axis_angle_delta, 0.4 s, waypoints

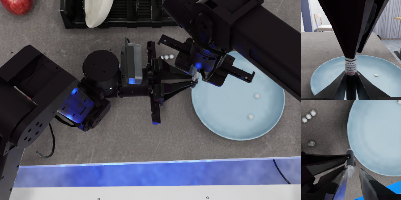R 276 -88 127, 1 0 -100, -45 -89 0, 16. L 281 -78 87, 5 -100 -1, -100 -5 1, 12. Camera 2 23 845, 30 -2 -95, -1 -100 2

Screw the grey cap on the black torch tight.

right position: 0.4 -1.1 1.9; rotation: 0.18 0.15 0.97 0.9; gripper: 1.8
left position: -0.5 1.2 0.1; rotation: -0.05 -0.37 -0.93 0.9; gripper: 0.0
